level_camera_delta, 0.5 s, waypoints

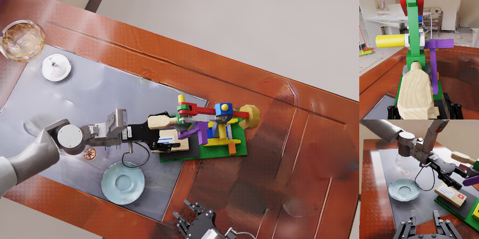R 10 964 86, -68 34 65, 66 -11 74, 30. L -14 997 291, 99 13 9, 9 2 -100, 66. Camera 1093, 0 95 31, 100 0 0

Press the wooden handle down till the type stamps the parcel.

R500500500500500500499 L510502501500500500501
